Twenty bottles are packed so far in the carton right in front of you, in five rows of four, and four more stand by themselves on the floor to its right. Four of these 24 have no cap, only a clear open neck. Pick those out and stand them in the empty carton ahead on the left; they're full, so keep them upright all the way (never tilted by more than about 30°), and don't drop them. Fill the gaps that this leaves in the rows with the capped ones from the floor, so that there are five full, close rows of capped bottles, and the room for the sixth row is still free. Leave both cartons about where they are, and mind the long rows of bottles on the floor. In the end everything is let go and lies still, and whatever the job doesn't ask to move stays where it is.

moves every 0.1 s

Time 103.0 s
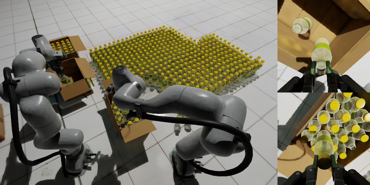C554 R476703366500600499537501593030e571613298 L334714453498600498593501464025e379620347

R504529497 L506544498502501498490
R504526497 L506538499503501498490
R505534497 L505540499503501498490
R505541497 L505541498503501497490
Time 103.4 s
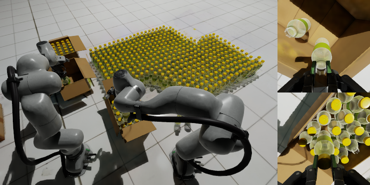C554 R476710366499600499537501593030e570613299 L334726454498600498593501464025e379621350

R505535497 L505531498502501497490
R503541496 L505527498502501497490
R502541497 L505521499502501498490
R502535498 L506515499503501498490
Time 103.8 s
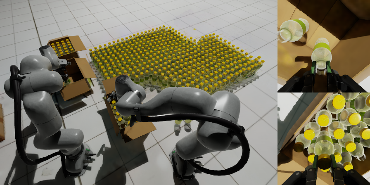C554 R476721366499600498538503593030e569613302 L334734453498600497593501463025e379623353

R502533498 L506513499503501498490
R502530498503500499490 L506511498503501497490
R502527498503500498490 L506510498503501497490
R502522498503500498490 L505509498503501497490
